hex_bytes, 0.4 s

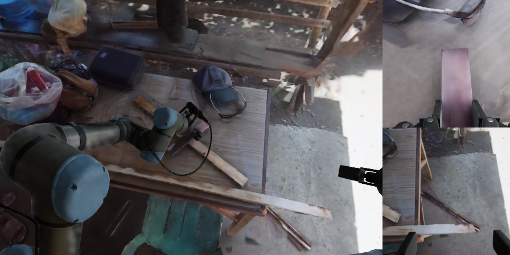R 412 573 210, 12 89 44, 97 -2 -23, 87. L 22 951 556, 39 86 34, 65 0 -76, 36. Camera 992, 0 86 52, 100 0 0

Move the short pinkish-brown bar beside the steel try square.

8008008008008008000008B77BD6C6800800800FFF
